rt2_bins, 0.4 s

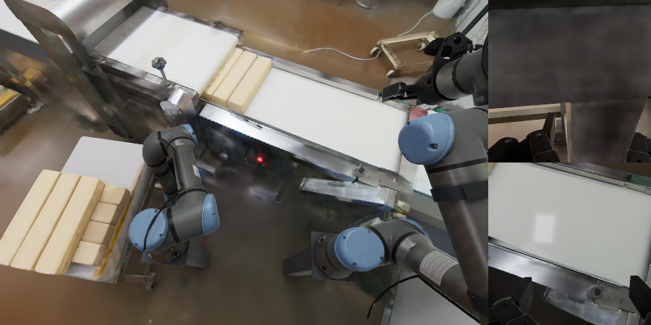R 368 -371 427, 49 0 -87, -1 -100 -1, 88. L 429 574 -364, 16 92 -37, 98 -17 0, 53. Camera -119 29 920, 46 2 -89, 9 -100 2

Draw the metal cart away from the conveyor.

0 128 128 128 128 128 128 0 131 120 128 128 128 126 103
